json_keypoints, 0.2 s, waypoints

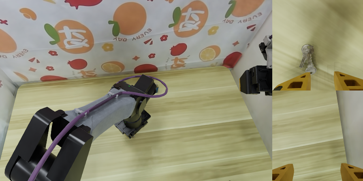R 265 -319 248, 41 -6 -91, -15 -99 0, 54. L 268 17 31, 5 -4 -100, 60 -80 7, 24. Camera 1 39 695, 54 -6 -84, -11 -99 0
{"right": {"points": [216.0, -311.3, 357.6, 270.5, -282.3, 248.3, 259.4, -355.3, 248.3]}, "left": {"points": [261.4, 22.4, 150.6, 280.9, -0.6, 32.4, 254.5, 34.7, 29.4]}}

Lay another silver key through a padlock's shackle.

{"right": {"points": [215.3, -311.4, 357.2, 270.6, -282.4, 248.3, 259.6, -355.6, 248.4]}, "left": {"points": [252.3, 22.7, 148.8, 269.2, 1.2, 29.9, 242.4, 35.6, 27.9]}}
